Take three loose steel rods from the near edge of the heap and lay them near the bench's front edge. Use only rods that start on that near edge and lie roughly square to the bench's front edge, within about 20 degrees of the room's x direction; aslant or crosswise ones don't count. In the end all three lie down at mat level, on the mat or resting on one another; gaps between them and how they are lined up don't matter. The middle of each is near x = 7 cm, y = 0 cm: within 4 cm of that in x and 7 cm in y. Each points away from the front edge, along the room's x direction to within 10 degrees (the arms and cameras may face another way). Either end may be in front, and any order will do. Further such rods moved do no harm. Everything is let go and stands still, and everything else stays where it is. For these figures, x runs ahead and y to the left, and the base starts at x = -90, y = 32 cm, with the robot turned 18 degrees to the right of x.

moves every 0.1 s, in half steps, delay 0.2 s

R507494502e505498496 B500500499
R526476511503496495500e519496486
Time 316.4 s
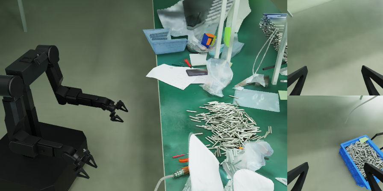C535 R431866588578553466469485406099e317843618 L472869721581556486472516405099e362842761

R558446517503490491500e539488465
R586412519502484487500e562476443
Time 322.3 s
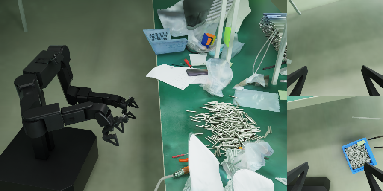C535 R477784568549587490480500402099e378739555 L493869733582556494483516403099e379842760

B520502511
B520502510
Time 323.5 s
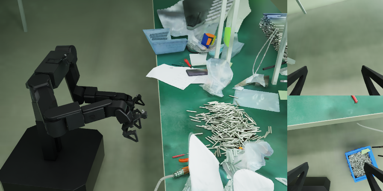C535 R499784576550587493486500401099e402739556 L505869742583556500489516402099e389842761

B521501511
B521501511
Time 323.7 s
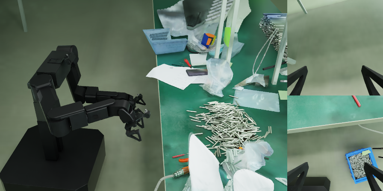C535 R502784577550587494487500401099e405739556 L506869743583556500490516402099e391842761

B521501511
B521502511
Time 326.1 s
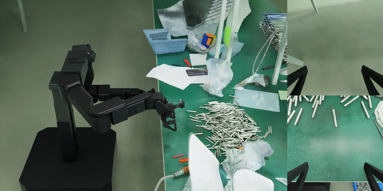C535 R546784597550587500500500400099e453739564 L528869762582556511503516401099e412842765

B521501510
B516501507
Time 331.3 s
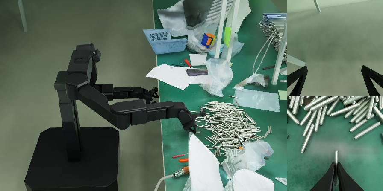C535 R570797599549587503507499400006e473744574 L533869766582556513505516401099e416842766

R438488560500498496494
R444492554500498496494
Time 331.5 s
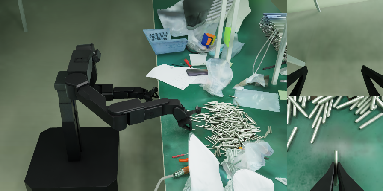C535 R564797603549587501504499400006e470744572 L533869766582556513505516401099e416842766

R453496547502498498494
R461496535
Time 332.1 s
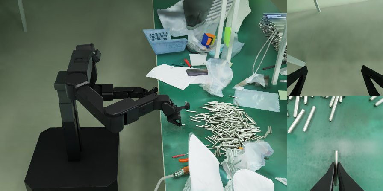C535 R553798612550587500501499400006e467744569 L533869766582556513505516401099e416842766

R484504509502500498494
R486504508
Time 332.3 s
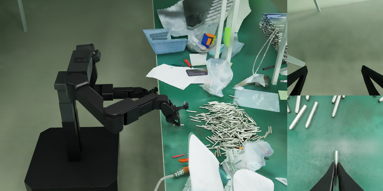C535 R552799612550587500501499400006e467745569 L533869766582556513505516401099e416842766

R486504510
R486500510
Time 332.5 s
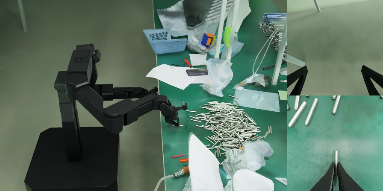C535 R551801613550587499500499400006e467745569 L533869766582556513505516401099e416842766

R490496508
R494494508
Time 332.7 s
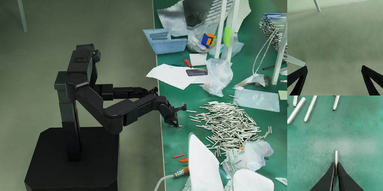C535 R550801613550586499500499400006e467746569 L533869766582556513505516401099e416842766

R496494506
R496494506
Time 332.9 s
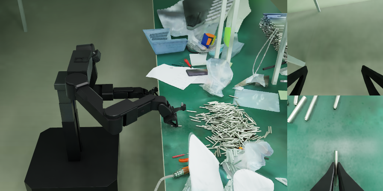C535 R550801613550586499500499400006e467746569 L533869766582556513505516401099e416842766

R496494506
R496494506
R496494506
R498496504
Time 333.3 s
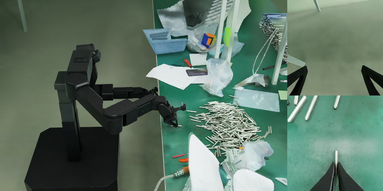C535 R549801614550586500501499400006e466746568 L533869766582556513505516401099e416842766

R500496500
hold
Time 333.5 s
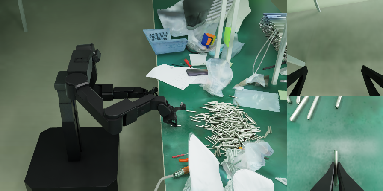C535 R549801614550586500501499400006e466746568 L533869766582556513505516401099e416842766

hold
hold
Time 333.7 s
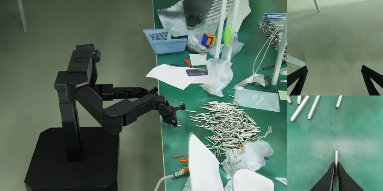C535 R549801614551586500501500400006e466746568 L533869766582556513505516401099e416842766

hold
R500502500
R500504500
R500504500500502500515
R500504500500502500515
R500488502500500500512
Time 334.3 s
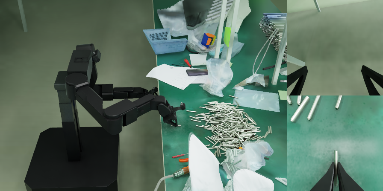C535 R549801614551586500500500400008e466746568 L533869766582556513505516401099e416842766

R500474504
R511466524498504500500
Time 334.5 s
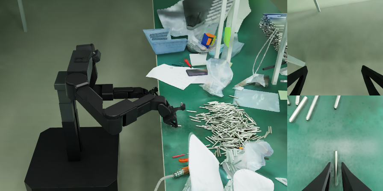C535 R549801614551586500500500400019e466746568 L533869766582556513505516401099e416842766

R527458547498508496500
R538470577500504496514
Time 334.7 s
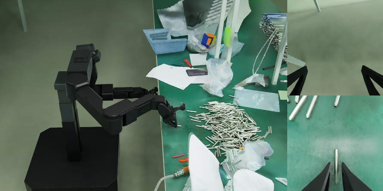C535 R548799612549587498496499400019e467745569 L533869766582556513505516401099e416842766

R542484583500504498514
R540488563500510500508
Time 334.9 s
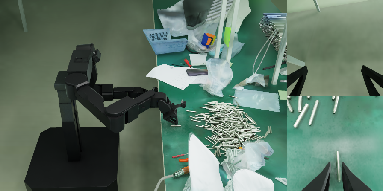C535 R550797617550586497494499400022e470744572 L533869766582556513505516401099e416842766

R540492557500512500500
R544492561500512498500
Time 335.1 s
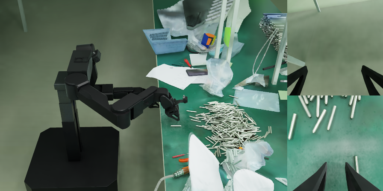C535 R553796626550587496493500400032e476744577 L533869766582556513505516401099e416842766

R544492563500510498500
R544498563500510498500
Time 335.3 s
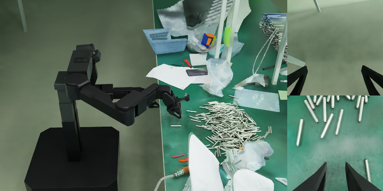C535 R557796632549587493487500401032e483744585 L533869766582556513505516401099e416842766

R544502555500512498500
R542504551500510500500
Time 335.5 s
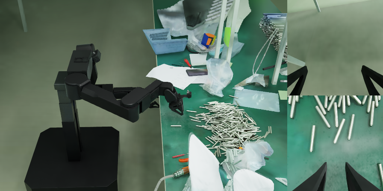C535 R560796637550587493486500401032e486744590 L533869766582556513505516401099e416842766

R529508533500508502500
R525512521498508502500
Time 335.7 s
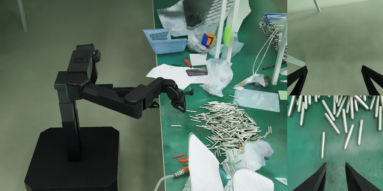C535 R565795644550586491482500402032e491744597 L533869766582556513505516401099e416842766

R527514517498508500500
R528514515500508500500
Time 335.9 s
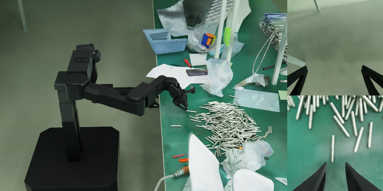C535 R567796647550586490481500402032e493744601 L533869766582556513505516401099e416842767

R518512515
R516510502
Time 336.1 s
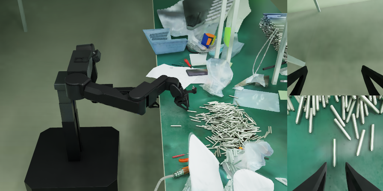C535 R569797649549586489478500402032e495745604 L533869766582556513505516401099e416842767

R518508495
R518512495
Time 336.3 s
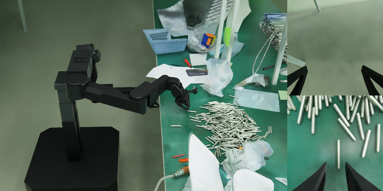C535 R570798649549586489478500403032e495746605 L533869766582556513505516401099e416842767

R516514499
R516512501
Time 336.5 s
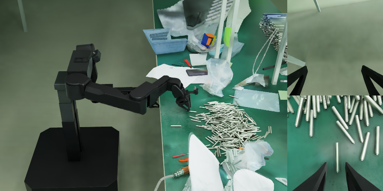C535 R571799648549586489477500403032e495746605 L533869766582556513505516401099e416842767

R516512501
R514508498
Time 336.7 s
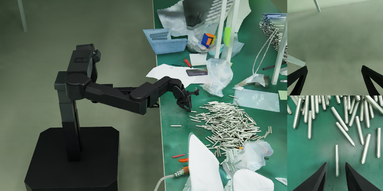C535 R572800648549586489477500403032e496747606 L533869766582556513505516401099e416842767

R508506500
R506502502
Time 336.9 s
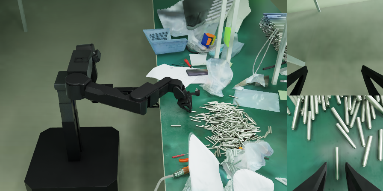C535 R573800647549586489477500403032e496747606 L533869766582556513505516401099e416842767

R504502504
R504502504
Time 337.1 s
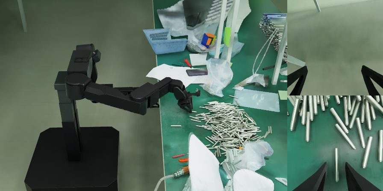C535 R573800647549586489477500403032e496747606 L533869766582556513505516401099e416842767

R504502504
R504502504
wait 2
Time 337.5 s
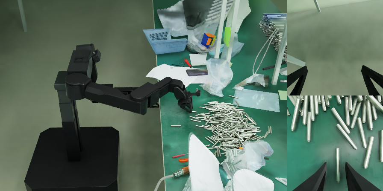C535 R574801648549587488477500403032e496747607 L533869766582556513505516401099e416842767

hold
hold
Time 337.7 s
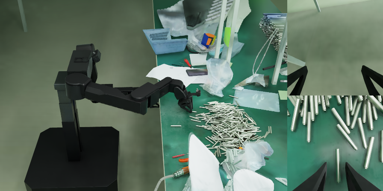C535 R574801648549587488476500403032e496748607 L533869766582556513505516401099e416842767

R498504496498500500491
R498508494498500500491
R498508494500500500486
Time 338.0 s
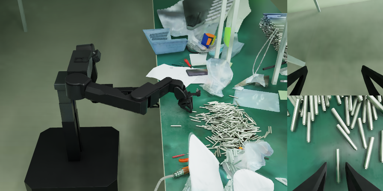C535 R574801648549586488476500403029e496748607 L533869766582556513505516401099e416842767

R498506496500500500492
R496504496500500500481
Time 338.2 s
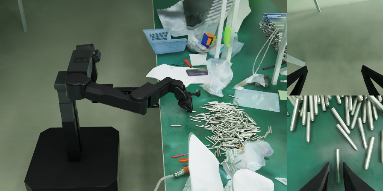C535 R574801648549586488477500403019e496748607 L533869766582556513505516401099e416842767

R496504496500500502485
R496504496500500502494
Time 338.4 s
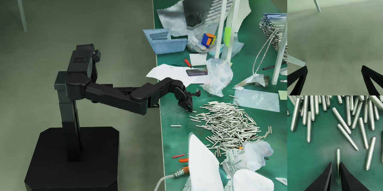C535 R574801648549586489477500403011e496748607 L533869766582556513505516401099e416842767

R498504496498500500494
R498504498500500500494
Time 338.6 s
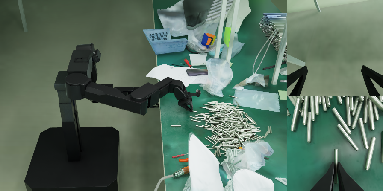C535 R574801648549586489477500403006e496748607 L533869766582556513505516401099e416842767

R496486500
R494470498
R478456485500494500494
R465450473498488498494
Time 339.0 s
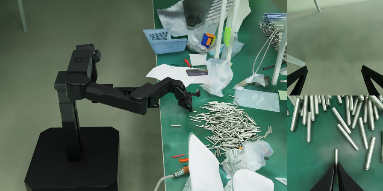C535 R573801648548587489476500403006e496747606 L533869766582556513505516401099e416842767

R453458456498486496494
R446472454500484496494
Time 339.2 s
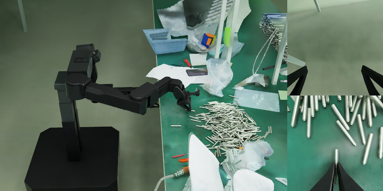C535 R570798646547587490479500402006e494745602 L533869766582556513505516401099e416842767

R439488462500482498494
R443494466500484498494
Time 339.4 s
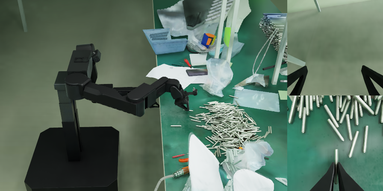C535 R565796641549587492484500401006e490744595 L533869766582556513505516401099e416842767

R449500474500484498494
R457504479500486498494
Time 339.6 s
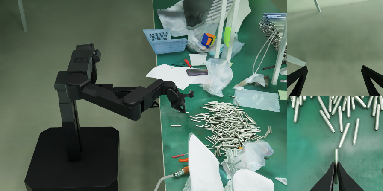C535 R559796636549587494489500401006e485744588 L533869766582556513505516401099e416842767

R465502481500490498494
R470506485500492500494
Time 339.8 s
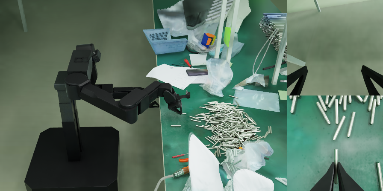C535 R555796634550587497493500400006e482744583 L533869766582556513505516401099e416842767

R478506491498494498494
R484506493498496498494
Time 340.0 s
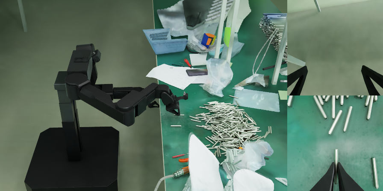C535 R553797632549587498496500400006e480745581 L533869766582556513505516401099e416842767

R486510498500494500494
R486508494
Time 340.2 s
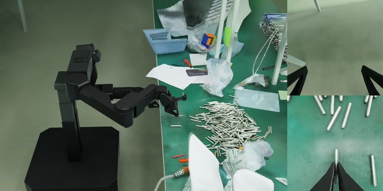C535 R551798632550587498497500400006e478745579 L533869766582556513505516401099e416842767

R486508492500498500494
R488506496500496498494
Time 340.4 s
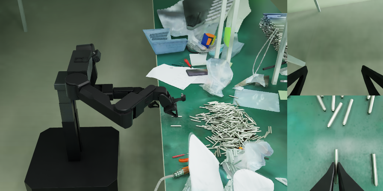C535 R550800631550587499498500400006e478746578 L533869766582556513505516401099e416842767

R490504498
R492500498
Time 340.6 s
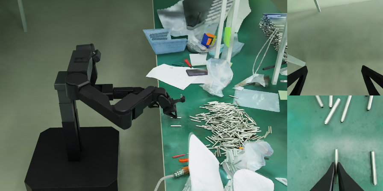C535 R549800631550587499499500400006e477746577 L533869766582556513505516401099e416842767

R498494500
R498494500
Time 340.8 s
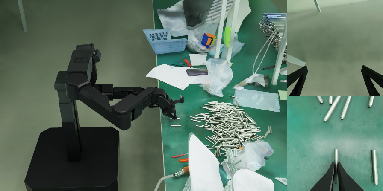C535 R549801630550587500499500400006e476747577 L533869766582556513505516401099e416842767

R498494500
R500494500
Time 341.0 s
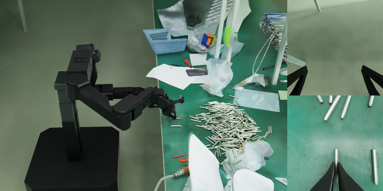C535 R548801630550587500499500400006e476747577 L533869766582556513505516401099e416842767

R502494498
R502496498
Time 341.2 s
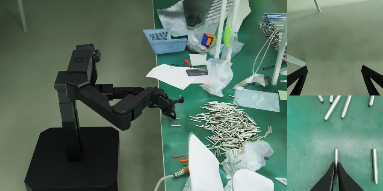C535 R548801630550587500500500400006e476747577 L533869766582556513505516401099e416842767

hold
R500502500
R500504500
R500502502500498500515
R500502502500498500515
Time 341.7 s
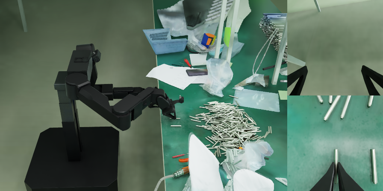C535 R548801630550586500500500400006e476747577 L533869766582556513505516401099e416842767

R500486500500500500512
R500472498
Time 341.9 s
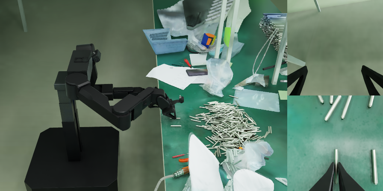C535 R549801630551586500500500400019e476747577 L533869766582556513505516401099e416842767

R522464489500506500500
R545460477500512498500
